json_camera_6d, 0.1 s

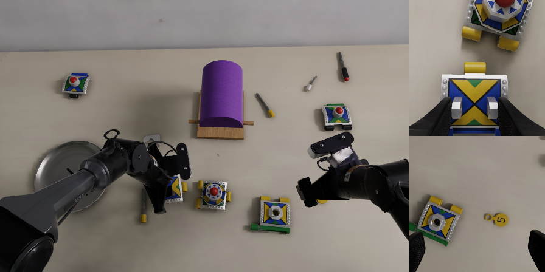R 251 97 717, -11 13 98, 95 -28 15, 99. L -87 118 831, 27 37 89, 15 89 -42, 42. Camera 872, -3 -43 -90
{"right": {"position": [0.251, 0.097, 0.717], "rotation": [-0.291, -0.952, 0.097, 0.950, -0.275, 0.147], "gripper": 0.099}, "left": {"position": [-0.087, 0.118, 0.831], "rotation": [0.950, -0.250, -0.187, 0.152, 0.893, -0.423], "gripper": 0.042}}

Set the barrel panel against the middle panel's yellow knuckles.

{"right": {"position": [0.262, 0.103, 0.717], "rotation": [-0.312, -0.948, 0.064, 0.943, -0.302, 0.138], "gripper": 0.099}, "left": {"position": [-0.078, 0.128, 0.838], "rotation": [0.949, -0.249, -0.193, 0.147, 0.892, -0.429], "gripper": 0.000}}
